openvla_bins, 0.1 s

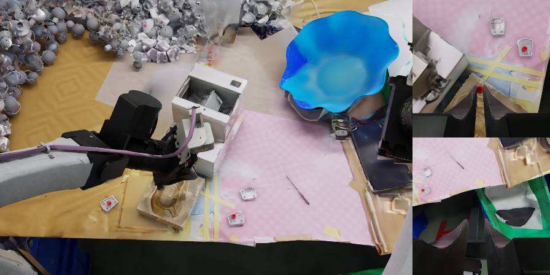R 254 19 565, 12 8 99, 96 23 -13, 19. L -26 69 804, 78 17 60, 21 83 -51, 7. Camera 802, 0 -54 -84

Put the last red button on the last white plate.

128 128 128 128 128 128 58 132 130 128 127 125 126 5
